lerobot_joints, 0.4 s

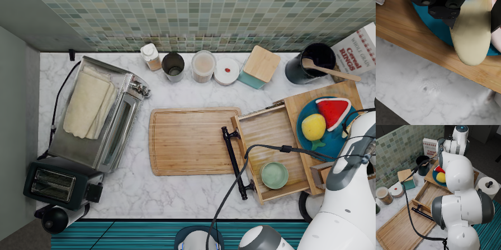R joints -34 36 -19 -78 14 126 -5, 535 -587 213, 18 -19 -96, 76 65 1, 38. Camera 496 34 1071, 4 1 -100, 0 -100 -1
{"j1.pos": -33.9, "j2.pos": 36.1, "j3.pos": -19.2, "j4.pos": -77.8, "j5.pos": 13.9, "j6.pos": 125.9, "j7.pos": -4.8, "grip.pos": 43}

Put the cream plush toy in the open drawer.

{"j1.pos": -33.2, "j2.pos": 35.4, "j3.pos": -19.7, "j4.pos": -78.7, "j5.pos": 12.9, "j6.pos": 125.5, "j7.pos": -3.7, "grip.pos": 0}
